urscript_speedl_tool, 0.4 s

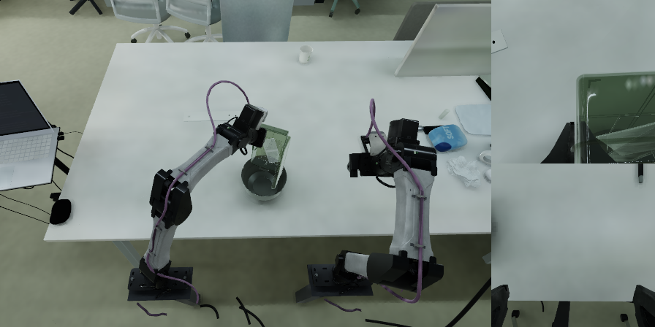R 372 707 416, -2 90 44, 100 1 2, 90. L 45 787 607, 33 71 62, 91 -5 -41, 2. Camera 1013, 0 86 52, 100 0 0

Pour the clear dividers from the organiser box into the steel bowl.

speedl(in_tool([0.000, 0.000, 0.000, 0.00, 0.00, 0.00]), a=5) # right
rq_move(0) # right
speedl(in_tool([0.006, 0.002, -0.003, -0.02, 0.02, 0.00]), a=5) # left
rq_move(255) # left
